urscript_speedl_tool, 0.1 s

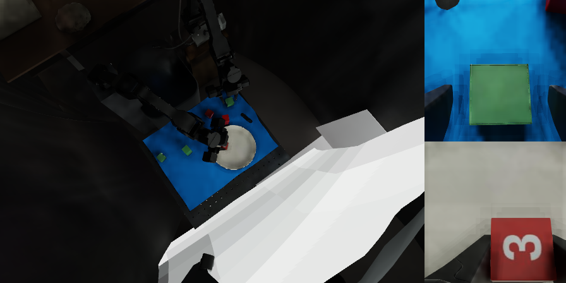R 52 1009 170, 64 76 -15, -22 0 -97, 26. L 78 1017 379, 18 82 -54, -94 -1 -33, 53. Camera 1046, 0 98 18, 100 0 0

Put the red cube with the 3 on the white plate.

speedl(in_tool([-0.015, 0.000, 0.016, 0.00, 0.00, 0.00]), a=5) # right
rq_move(211) # right
speedl(in_tool([0.002, -0.001, 0.010, 0.02, 0.01, -0.03]), a=5) # left
rq_move(99) # left
